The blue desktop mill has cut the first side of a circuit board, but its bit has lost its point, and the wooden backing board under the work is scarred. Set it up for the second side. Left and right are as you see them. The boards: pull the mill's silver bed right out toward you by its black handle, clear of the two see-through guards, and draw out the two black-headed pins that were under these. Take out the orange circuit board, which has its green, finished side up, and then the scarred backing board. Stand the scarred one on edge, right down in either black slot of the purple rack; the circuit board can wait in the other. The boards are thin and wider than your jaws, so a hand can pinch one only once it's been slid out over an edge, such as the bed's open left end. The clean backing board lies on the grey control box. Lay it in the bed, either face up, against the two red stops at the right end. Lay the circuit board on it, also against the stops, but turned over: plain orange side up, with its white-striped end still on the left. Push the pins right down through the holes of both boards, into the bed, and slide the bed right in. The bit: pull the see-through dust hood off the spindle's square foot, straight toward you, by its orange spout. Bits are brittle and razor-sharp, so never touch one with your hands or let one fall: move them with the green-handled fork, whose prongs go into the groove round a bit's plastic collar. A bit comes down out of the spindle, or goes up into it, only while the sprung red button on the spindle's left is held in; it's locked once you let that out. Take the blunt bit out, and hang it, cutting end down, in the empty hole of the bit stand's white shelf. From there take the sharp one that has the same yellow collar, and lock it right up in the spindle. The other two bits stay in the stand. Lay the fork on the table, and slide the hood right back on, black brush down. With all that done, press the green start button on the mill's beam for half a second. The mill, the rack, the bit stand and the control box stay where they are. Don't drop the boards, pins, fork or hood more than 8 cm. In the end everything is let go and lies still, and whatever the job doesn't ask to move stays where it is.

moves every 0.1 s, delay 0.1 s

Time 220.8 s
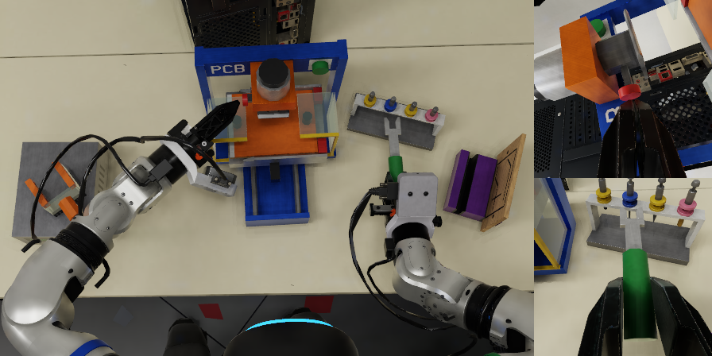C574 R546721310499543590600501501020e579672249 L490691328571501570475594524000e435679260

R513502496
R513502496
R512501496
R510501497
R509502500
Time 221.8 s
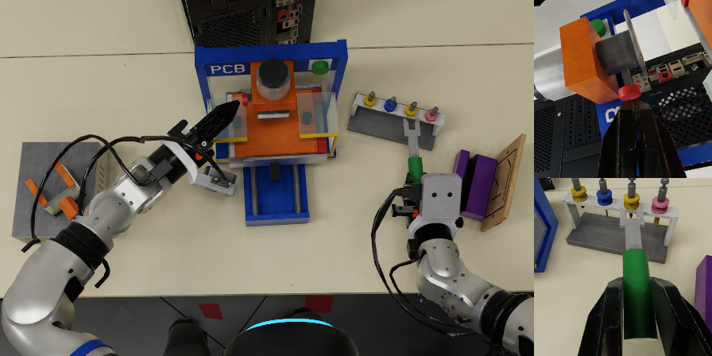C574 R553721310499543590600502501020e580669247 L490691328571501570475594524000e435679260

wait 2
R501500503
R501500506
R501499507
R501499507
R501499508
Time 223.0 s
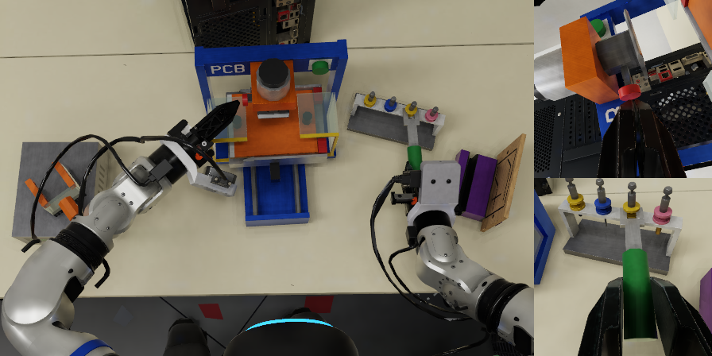C574 R553721315498543590600502501020e579670249 L490691328571501570475594524000e435679260

R501500507
R501500507
R501500504
hold
hold
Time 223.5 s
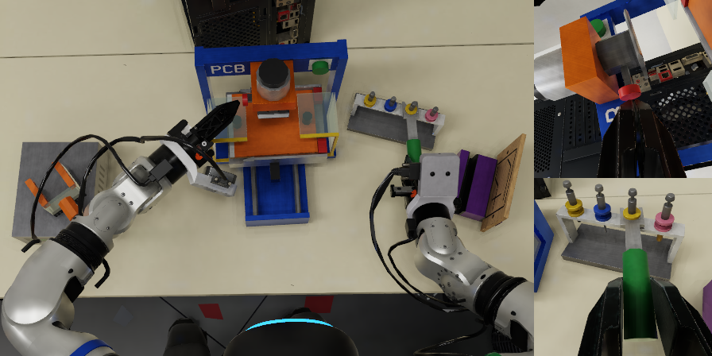C574 R553721317498543590600502501020e579671250 L490691328571501570475594524000e435679260

R500500500
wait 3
R500493500
R500486500
R499481500
R499479501
R488476496500498500490
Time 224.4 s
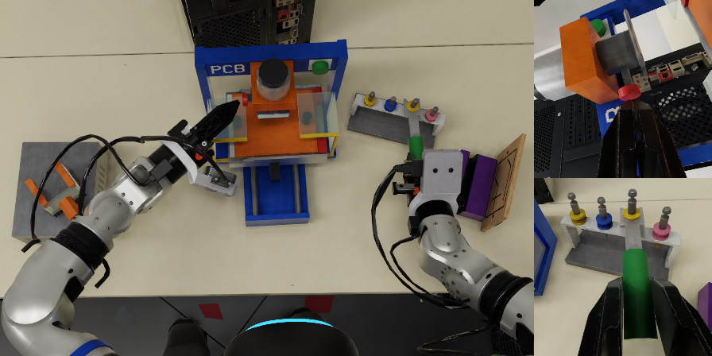C574 R553717317498544590600502501020e579668249 L490691328571501570475594524000e435679260

R477474491500497500490
R468475487500495500490
R465478486500495501490
R465479486500495500490
R475486489500497500490
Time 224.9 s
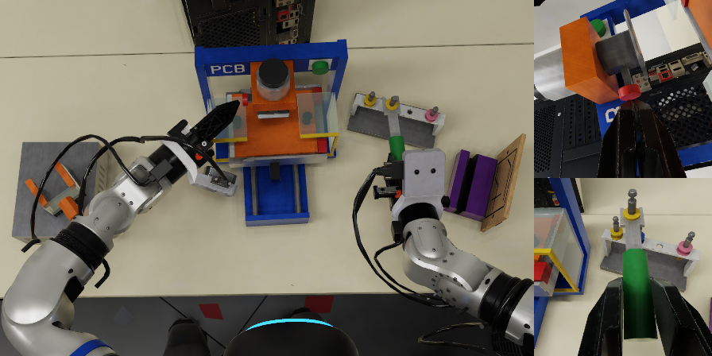C574 R543707313494544589600501507020e579663249 L490691328571501570475594524000e435679260

R474487489500496500490
R472485487500496501490
R465480485500495501490
R475486488500497500490
R474490488500494500490
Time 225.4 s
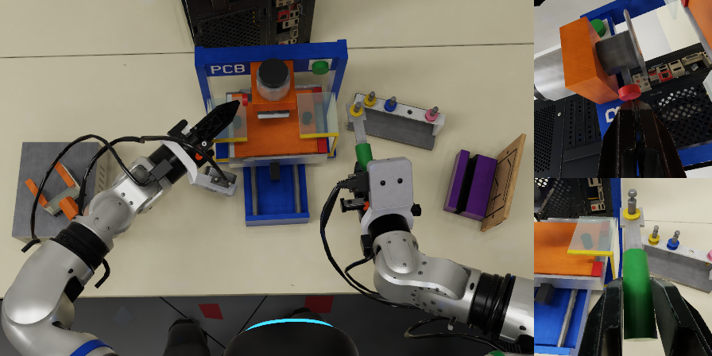C574 R530699307488544589599501513020e578663252 L490691328571501570475594524000e435679260

R470492487500492500490
R465490487500490500490
R471503488500486500490
R478516489500481500490
R483525492501478500490
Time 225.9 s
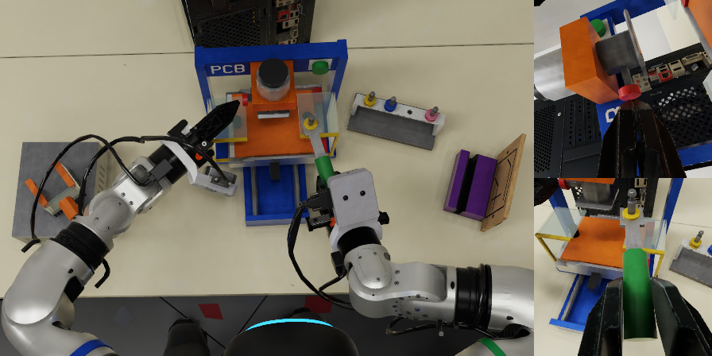C574 R517698301474544586596502529020e575665258 L490691328571501570475594524000e435679260

R484528495501477499490
R488521507502484499490
R491513516501490499490
R495506514501495500490
R498502515
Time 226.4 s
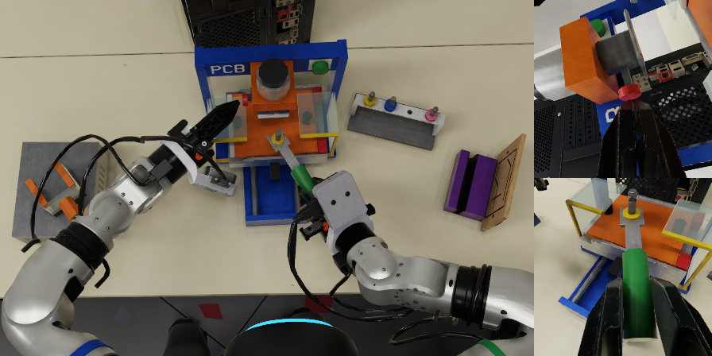C574 R512707302453544577586502551020e575668257 L490691328571501570475594524000e435679260

R498500514
R498500515
R499500510
R498499509
R498498508
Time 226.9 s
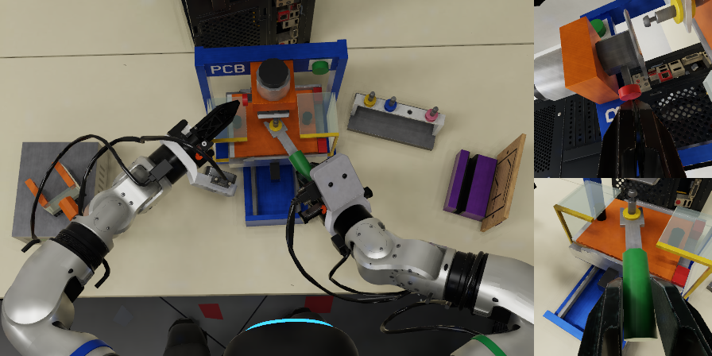C574 R512708308453544576585501552020e574669259 L490691328571501570475594524000e435679260

R498498509
R498497510
R497497510
R497497509
R498497506
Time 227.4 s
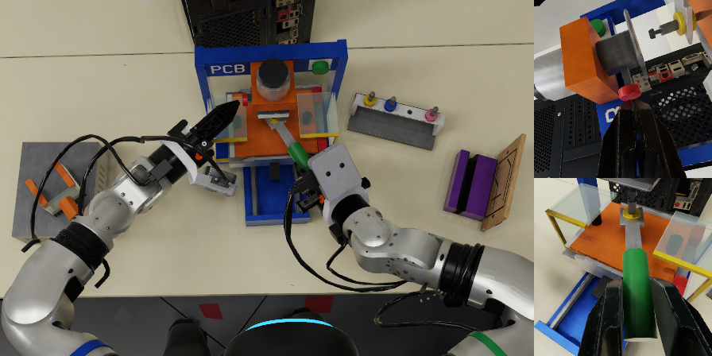C574 R512708311453545576585501552020e572669261 L490691328571501570475594524000e435679260

R499496504
R498495502
R498495502
R498495502
R498496501
R498496501
R498495501
R498495501
R498496501
R498496501
R498495502
R498496501
R498496501
R498495501
R498496501
R498496501
R498496501
R498496501
R498496501
R498496501
R498496501
R498496501
R498496501
R498496501
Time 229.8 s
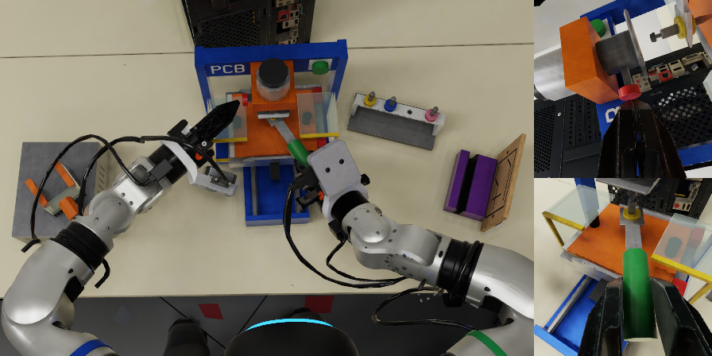C574 R511708312453545576585501552020e572669261 L490691328571501570475594524000e435679260

R499497501
hold
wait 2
R499497501 L503500501
R499495501 L505500502501499500500
R500496501 L506500502
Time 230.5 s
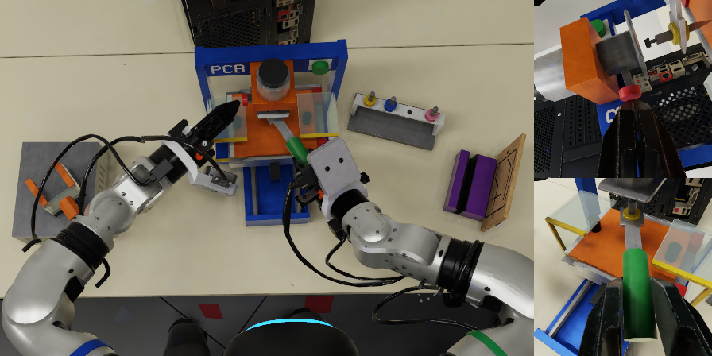C574 R511707312452543576585501552020e572669261 L490691329571501571475594524000e435679261

L507500501
L509500499
L510500498
L509500497
L507500497
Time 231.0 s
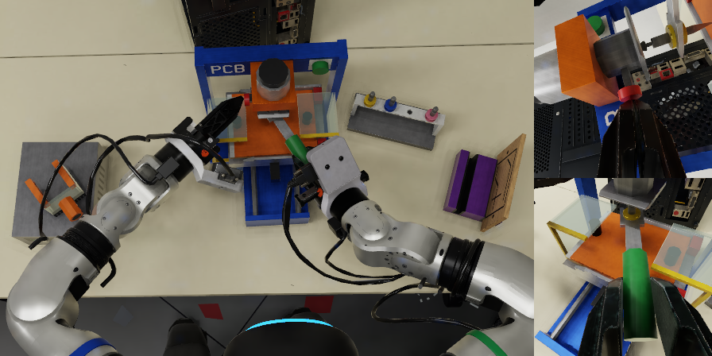C574 R511706313452543576585501552020e572669261 L491691330569500573475594524000e436680261

L507500497
L507500497
L507500497
L506500497
L507500497
L505500497
L505500497
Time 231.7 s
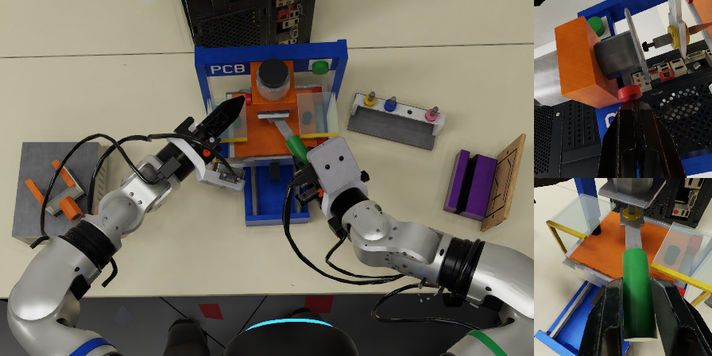C574 R511706313452544576585501552020e572668261 L491691330569500573475594524000e436680261

L505500497
L505500497
L505500497
L505500497
L504500497
L504500498
R500499500 L504500498
R500497500 L503500498
R500495500 L503500498
R500495499 L504500498
R499495499 L503500498
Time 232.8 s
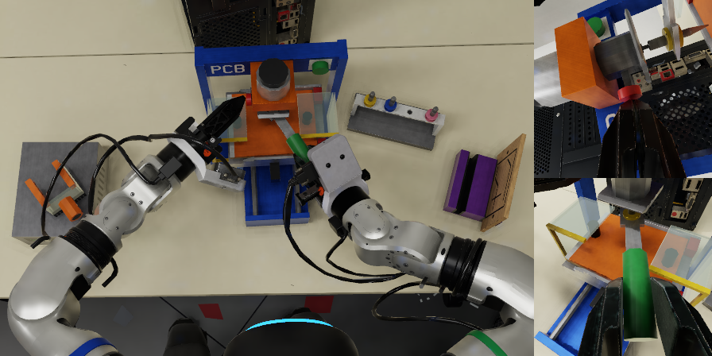C574 R511705313453544576585501552020e572668261 L492691330569500573474594524000e436680262

R499495499 L504500498
R500494500 L504500498
R500494500 L503500498
R500494499 L504500498
R500494499 L503500498
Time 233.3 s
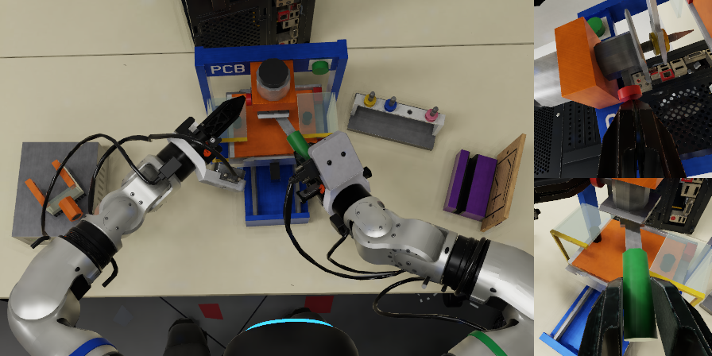C574 R511702313452544576585501552020e572666261 L492691330569500573474594524000e436680262

R500494499 L504500498
R500494500 L504500498
R500497500 L504500498
L503500498
L504500498
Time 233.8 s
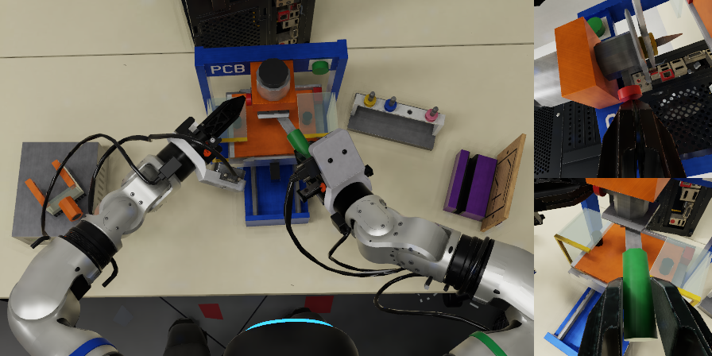C574 R511700313452544576585501553020e572665261 L492691330569500573474594524000e436680261

L504500498
L503500498
L503500498
L504500498
L504500498
L501500497
L498500497
L497500497500502500500
L494501497
L492501498500502501500
L492502499
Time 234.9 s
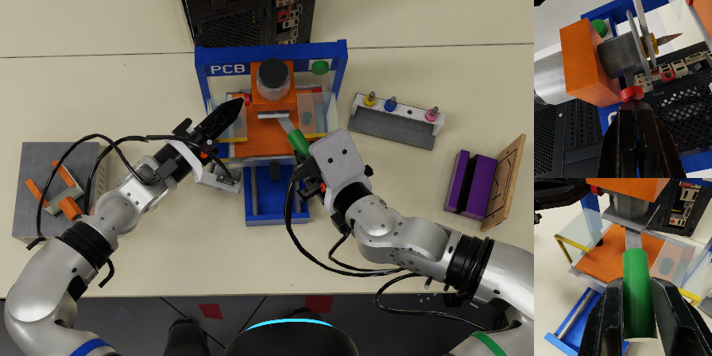C574 R511700313452544576585501553020e572665261 L491691329570500571475594525000e435679261

L494502500
L495502501
L495502502
L495501502
L495502502
L495502502
L495502502
L495501502
L495502502
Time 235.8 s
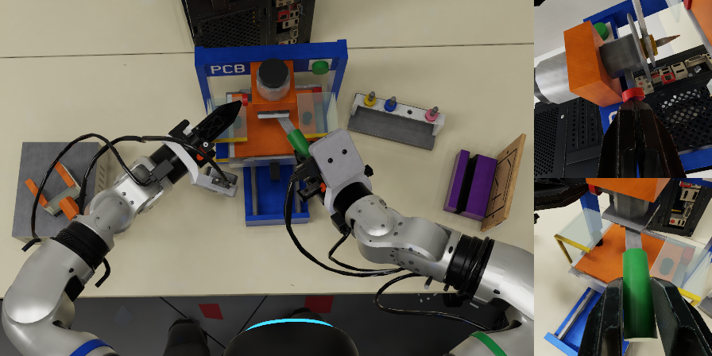C574 R511700313452544576585501553020e572665261 L490691328572500569475593525000e435679261

L495502502
L495501502
L495501502
L495501502
L496501502
L495502502
L496501502
L496501502
L496501502
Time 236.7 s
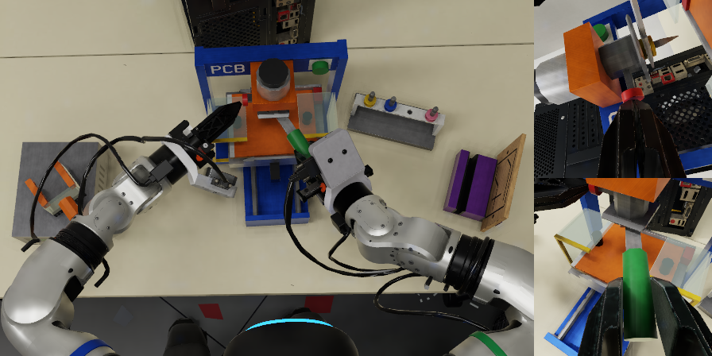C574 R511700313452544576585501553020e572665261 L490691328572501569475593526000e435679261

L496501502
L496501502
L497501502
L497501502
L498501502
L498501501
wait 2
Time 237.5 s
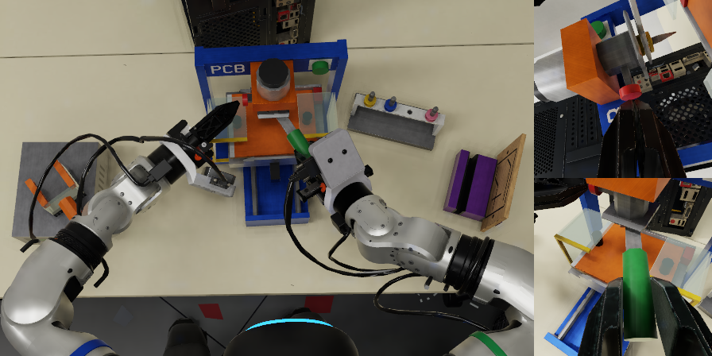C574 R511700313452544576585501553020e572665261 L489691328572501570474593526000e434678260

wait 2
R501500497 L489500490
R503501495501501499490 L478500480499499499500
R504502492 L473498473
R503502495 L487495481
R505501492 L487498480500497496540
R508501489 L482502476499491494540
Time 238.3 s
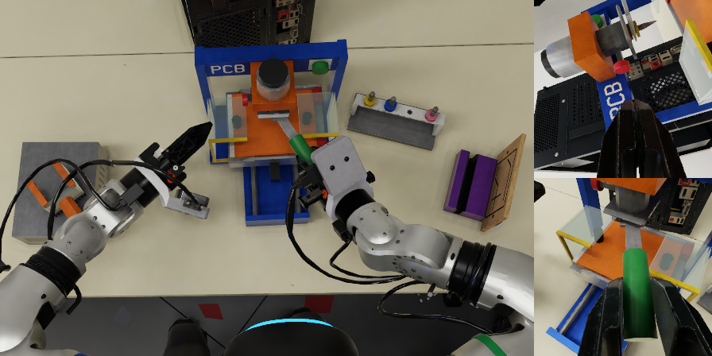C574 R512700311453543577585501552020e574665259 L480692320570502571473593523005e428675251

R508501487 L478502475499489495531
R508502485 L481500476500488493511
R510502483 L479502475499486492500
R508503485 L483503480499489494500
R516505488500498499490 L482502480499488494500
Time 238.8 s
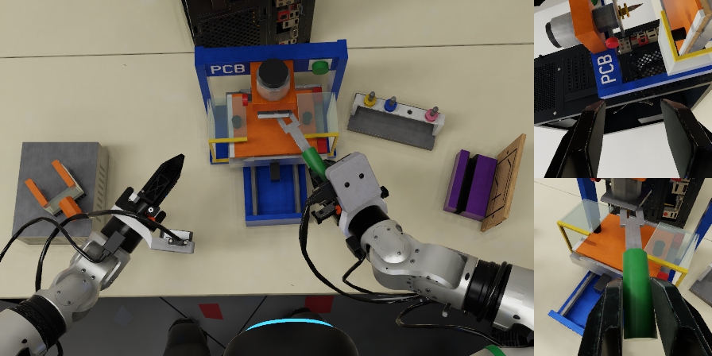C574 R516700305454542578586500551020e577663253 L470695309555500583477596516041e424671241

R526507488 L477504477499487493500
R524508490 L480506480498489494500
R524509493497497499490 L483505482498489495500
R531511496497496499490 L482507480497488495500
R542512498497498498490 L479509476496487495500
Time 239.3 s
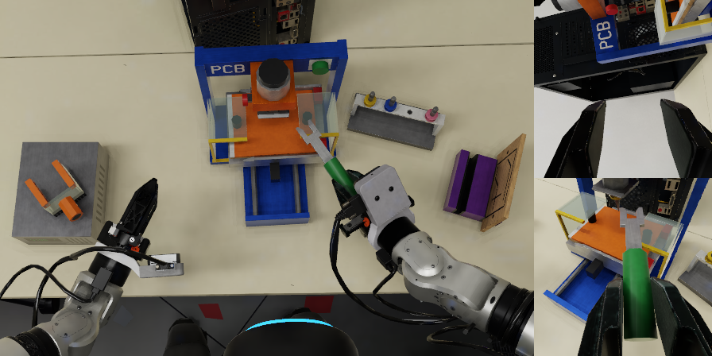C574 R526700302451541577584500554020e580658244 L462696300539496592483598511041e423668235

R542512498497497499490 L483508479497489495500
R542512497497497500490 L487507483497491496500
R544513497497498499490 L490507485497493496500
R537523494497498499490 L490508484497493497500
R531534492497497499490 L489509483497492497500
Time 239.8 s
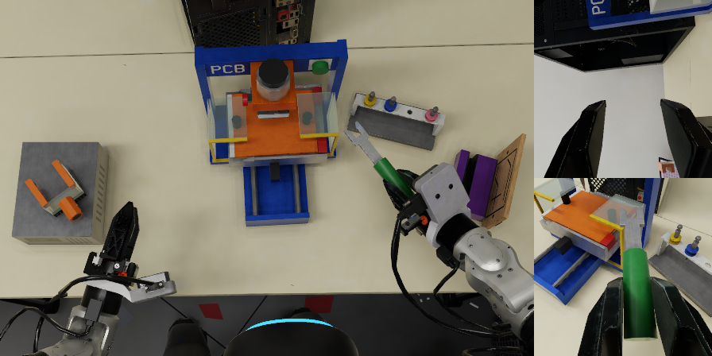C574 R541702303447541574581500558020e580654237 L455698294525497597488599507041e423666232

R525536492497497499490 L490509485496493497500
R515538491497498498490 L485510482496491496500
R506541489497498498490 L479512478496488495500
R500545487497498498490 L475513476495487494500
R501545488498498498490 L470515485496489495500
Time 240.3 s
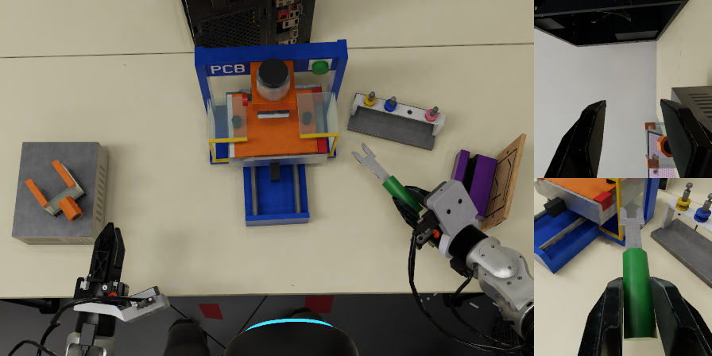C574 R546717300441541569576502565020e581662241 L448700286509498600493600503041e423665231

R501545488498498497490 L466518494496492496500
R504535490497499497490 L473517498496495498500
R507526492497500497490 L475516503497498499500
R509520493497501497490 L477515506
R507520493496502498490 L477515508
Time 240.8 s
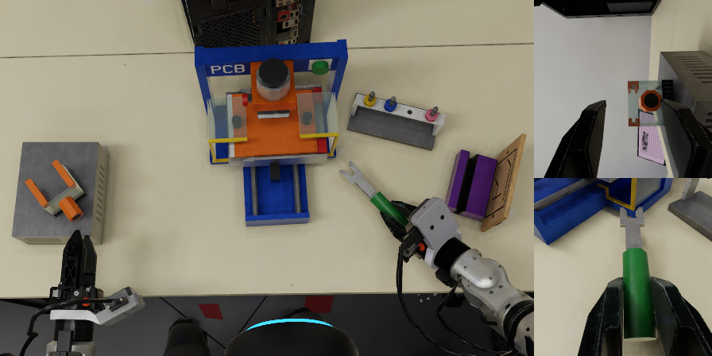C574 R545729298438541567574501567020e581671245 L436705286500498600497600502041e423665230

R507515493496502498490 L485512503497500500500
R507512493496502498490 L493508499497500500500
R507510493496501498490 L498507496497500500500
R506510493496501498490 L499506496
R505510492496501498490 L499506496
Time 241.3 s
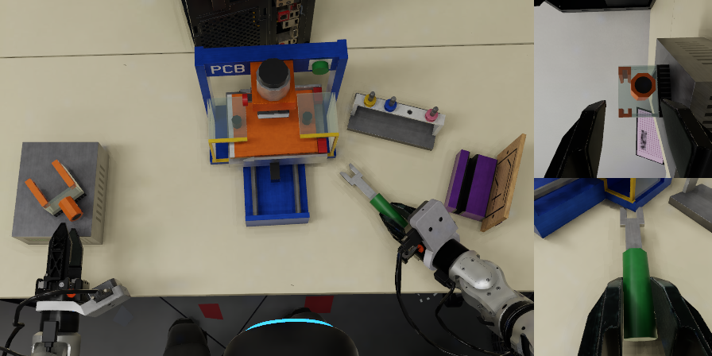C574 R545732298439541568574500567020e580673245 L432706289500499600497600501041e423666230

R505509492496501499516 L499506496
R506509492496501499516 L499506496
R506509493496502498513 L499506496
R506510493495502498500 L499506495
R506510493495501498500 L499506495
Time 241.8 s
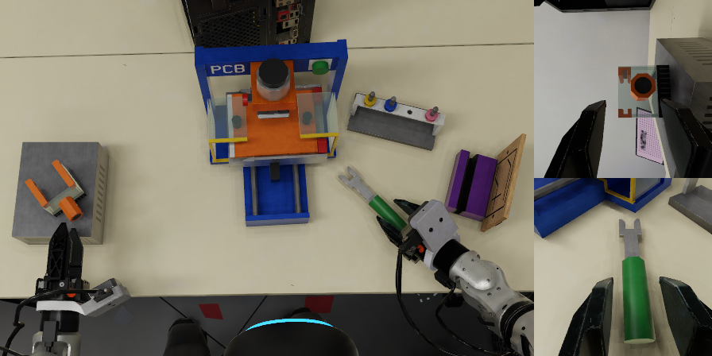C574 R545731298439540568574500567034e580674245 L432706289500499600497600501041e423666230

R506510492495501498500 L499506495
R506510493496501498500 L499506495
R506510493496501498500 L499506495
R506510493496502498500 L499505496
R506503493495502498500 L499503498
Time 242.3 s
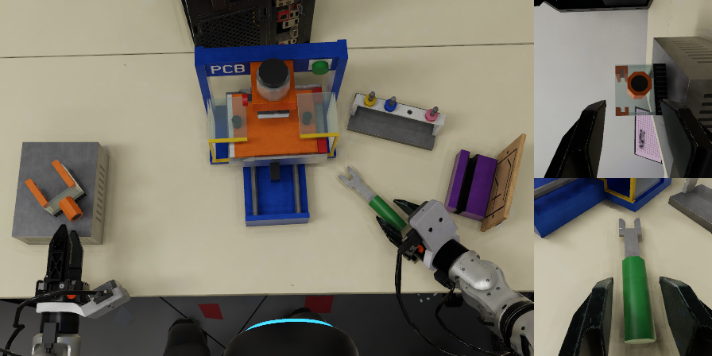C574 R545732298439540568574500567034e580673245 L431707288500500600497600500041e423666230

R506498493495501498500 L500502499
R505497493495501498500
R504501493496501499500
R504502493496501499500
R505500495496501499500
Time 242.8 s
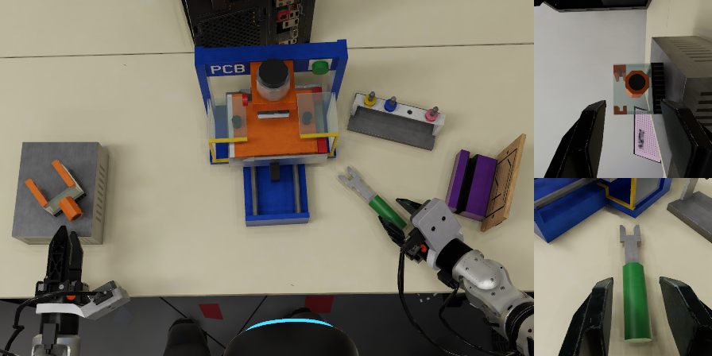C574 R545728298439541567574499568034e581670244 L431708288500500600497600500041e423666230

R506499495496502499500
R505499495496502499500
R505499495496502499500
R505501496496502498500
R506504496496502499500
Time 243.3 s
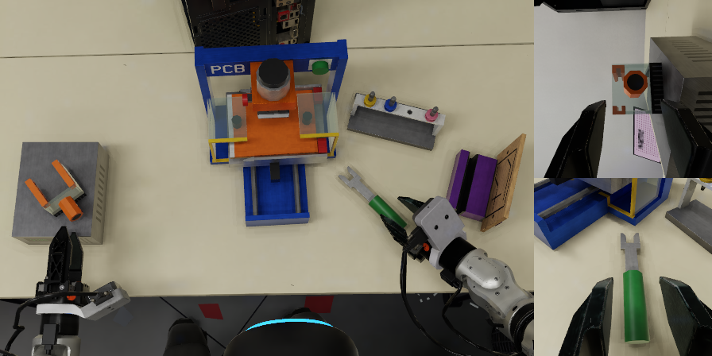C574 R545725298438541567573499568034e581668243 L431708288500501600497600499041e423666230

R506506495496502499500
R506507495496502499500
R506507496496502498500
R506507495496502498500
R506507495496502499500
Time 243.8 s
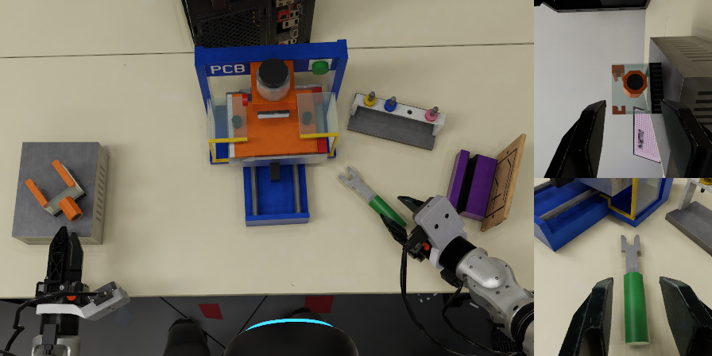C574 R545724298438541567573499568034e581667243 L431708288500501600497600499041e423666230

R506507495497502499500
R506508496497502499500
R506508496496502499500
R506509495496502499500
R507508495496502498500
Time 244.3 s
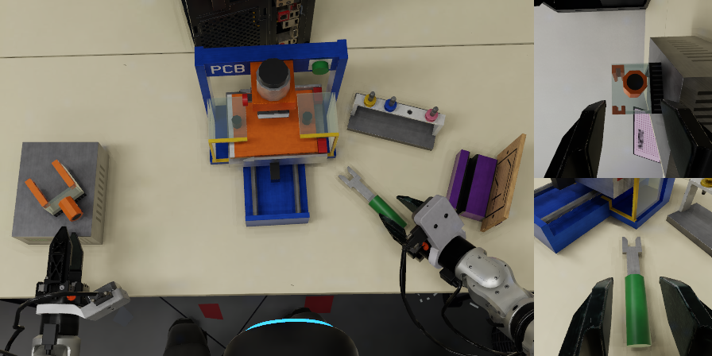C574 R545724298438541567573500568034e581667243 L431708288500501600497600499041e423666230

R507508495496502498500
R506508495496502498500
R507508495496502498500
R507508495496502498500
R507508495496502498500
R507508495496502498500
R507508495496502498500
R507508495496502498500
R507508495496502498500
R507507495496502499500
R507507495496502499500
R505507496497502499500
R505507495497501499500
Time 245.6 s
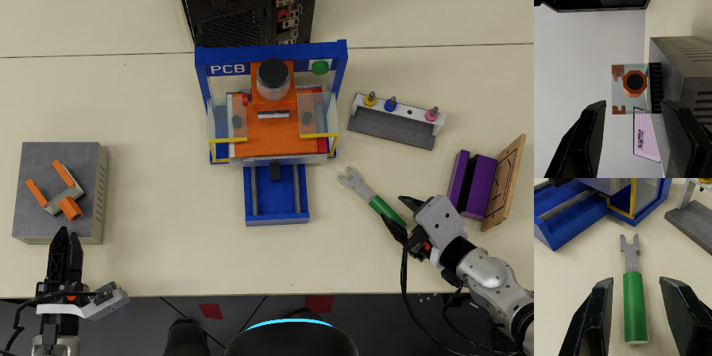C574 R545724298439542567574500568034e581667243 L431708288500501600497600499041e423666230

R505507495497501499500
R500494502499504500465 L500500506
R495481509501507501465 L500501513
R490473513501509502480 L500500517
R488471514501509503500 L500499518
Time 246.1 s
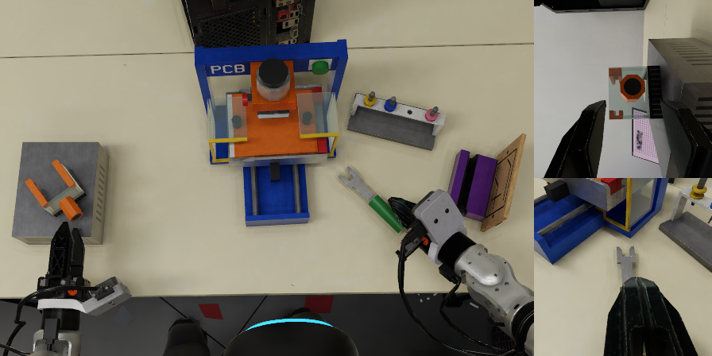C574 R544719300441539571576498565000e581664243 L432709290500501600498600499041e423667231

R488472514501508503500 L499499518
R488472515501508503500 L499502519
R492484509500506502500 L499503513
R491485510500506502500 L499506506497500500500
R488481515501508502500 L499507501496499499500
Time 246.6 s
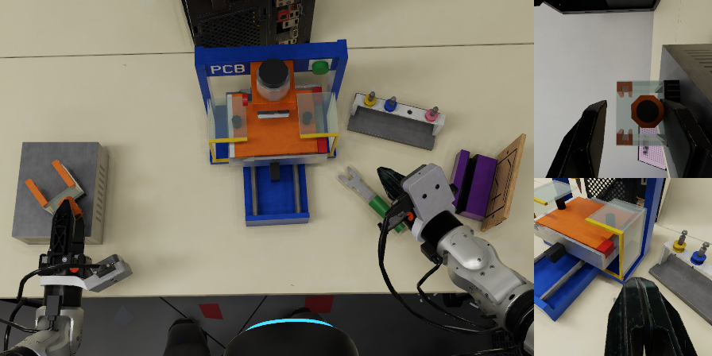C574 R538706307447533578583498556000e581660243 L432706297501497600497600503039e423670232

R484476518502508503500 L499507500496499499500
R482480519502509503500 L500507500496499499460
R481482522503510503500 L500507500497500500460
R483487519503508502500 L499500500500500500475
R484489521503509502500 L499500501500499500481
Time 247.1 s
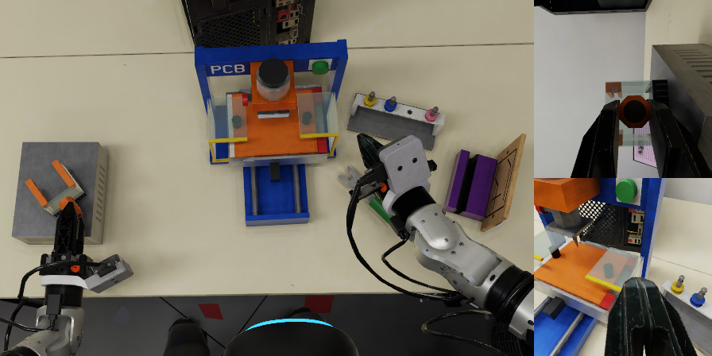C574 R529696316455525586589500546000e579662249 L432709297501501600497600499020e423670232

R482489524504510502500 L499500500500499499481
R485491521503508502500 L499500500500499500480
R486491522503509501500
R483490525504510502500
R484491520504508501500
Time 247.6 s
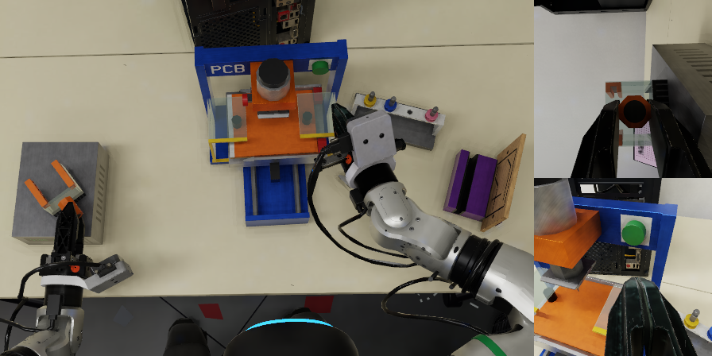C574 R519691326465518592593502536000e573667260 L432709297501501600497600499020e423669232

R498495511502506499500 L500486499
R503497504501503498500 L501472498
R501497501 L517471497501504499490
R500497501 L533478497502509498490
R500497501 L537486496502510498490
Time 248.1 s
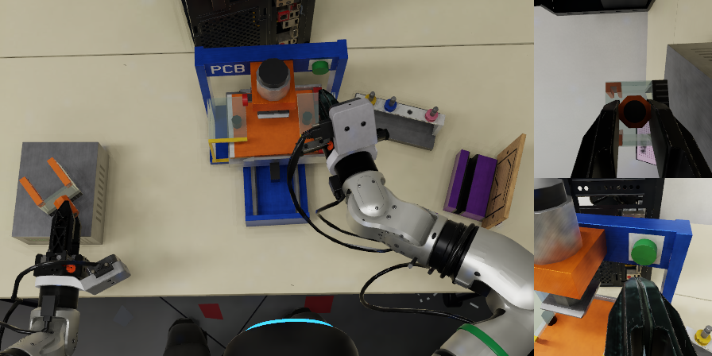C574 R516690330470517594595502530000e569669265 L434702296502503600497600497020e423663232

R500497501 L539488497502512501490
R500498501 L542491497502512501490
R500498501 L545491498503513501490
R500497501 L531493499503509500490
R500498501 L531492499503510501490
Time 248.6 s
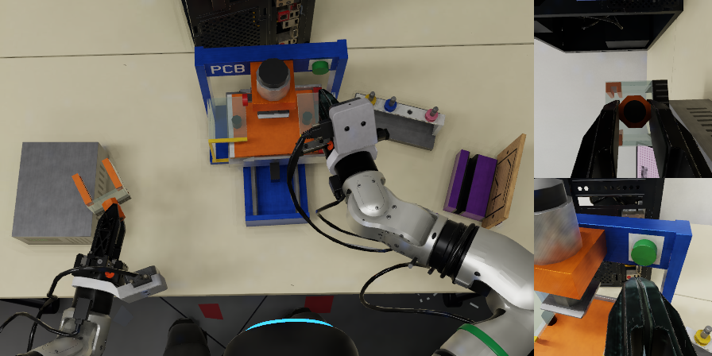C574 R516690330470517594595502530000e569669265 L451700294518503598498600497020e423664232

R500498501 L536493500502511501490
R500497501 L545492499502513500490
R499497501 L532493499502509500490
R499498501 L531494500503508500490
R500498501 L536495502502509500490
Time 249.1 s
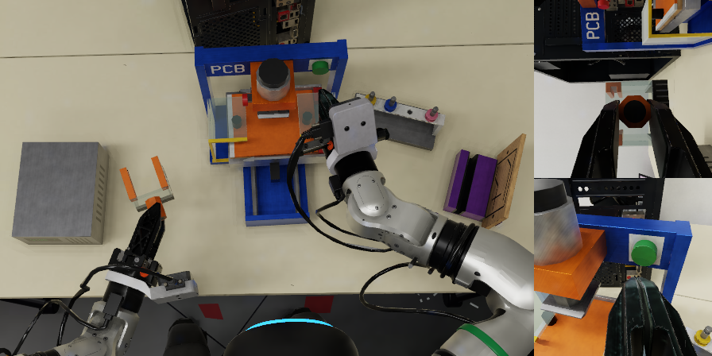C574 R516690330470516594595502530000e569669265 L464699294531503595497600498020e423670234

R499498500 L544493503502511500490
R499498500 L531493502502508501490
R500498501 L531494503502507501490
R500498501 L535494506502508500490
R500498501 L543492507503510499490
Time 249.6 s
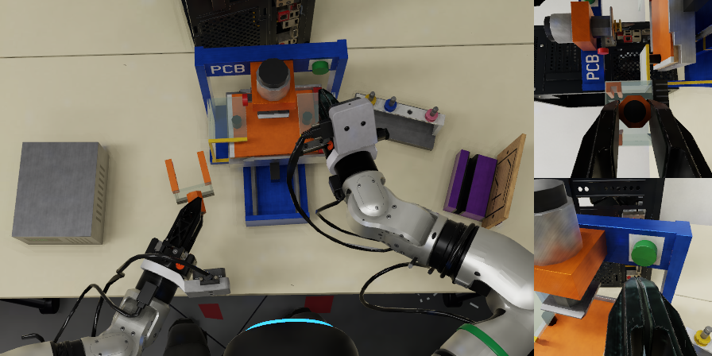C574 R516690330470516594595502530000e569669265 L479699297542504591497600497020e425680239

R500498501 L529495505503507501490
R500498501 L527495505502507501490
R499498501 L528494507503507500490
L532492507503508499490e515516516
L526493506503506500490e513513512
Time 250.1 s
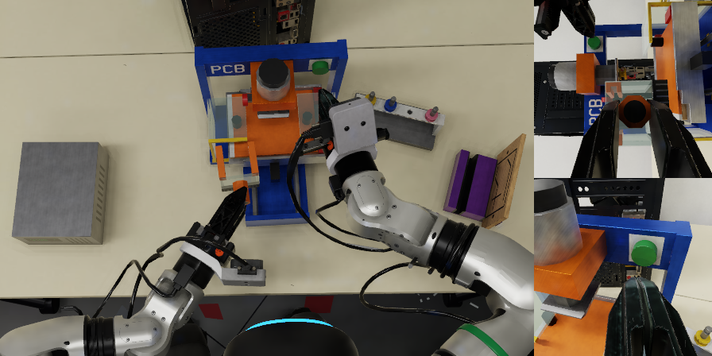C574 R516690330470516594595502530000e569669265 L493699300552504585497600498020e430688247

R499498500 L520490505504505500490
R499498500 L515490507504503499490
L512492507504502499490
L510493507503502499490
L508493507503502499490
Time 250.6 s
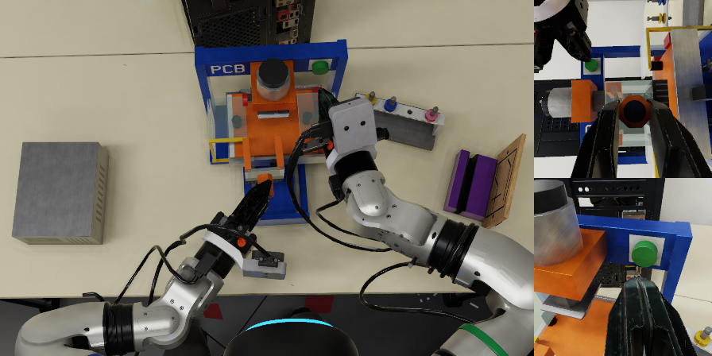C574 R516690330470516594595502530000e569668265 L500700303556504583496600498020e435693251

L509493506503502498490
L509493506503502498490
L509492506504501498490
L506491505504501498490
L504490503504501498490
